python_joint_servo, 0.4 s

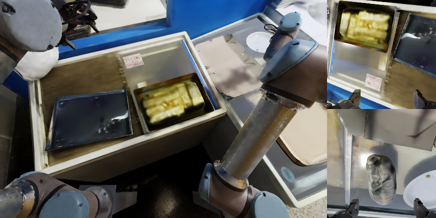R joints 61 -47 75 -155 -107 23, 782 -682 147, 35 -54 -77, 84 54 0, 88. L joints 69 -104 96 -104 -89 -51, 497 266 436, 38 -12 -92, -46 84 -30, 88. Camera 65 9 753, 48 0 -88, 0 -100 0
right.servo_j([1.057, -0.814, 1.314, -2.698, -1.874, 0.406])
right.gripper.move(0.088)
left.servo_j([1.207, -1.823, 1.672, -1.824, -1.555, -0.888])
left.gripper.move(0.088)

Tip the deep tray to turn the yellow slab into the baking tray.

right.gripper.move(0.087)
left.servo_j([1.145, -1.514, 1.632, -2.026, -1.664, -1.473])
